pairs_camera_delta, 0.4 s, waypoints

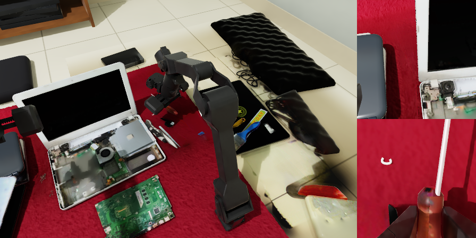R -55 -55 898, -23 48 85, 63 -59 50, 13. L -412 19 540, -31 -10 94, 91 -31 27, 86. Camera 707, 0 -64 -77

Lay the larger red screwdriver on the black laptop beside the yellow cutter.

R: position x=+73 y=-7 z=+8 rotation rx=-2.3 ry=+18.2 rz=+19.9 grip=-6 | L: position x=+0 y=+0 z=+0 grip=+1
